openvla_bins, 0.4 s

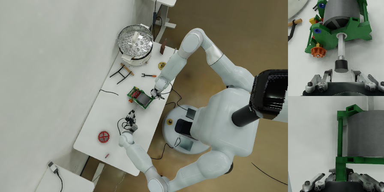R 81 19 1321, -16 41 90, -78 -62 14, 20. L -101 146 1285, 8 -53 84, 71 63 32, 39. Camera 1336, 0 -23 -97

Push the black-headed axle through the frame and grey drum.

128 128 128 128 128 128 0 126 130 126 108 179 125 110
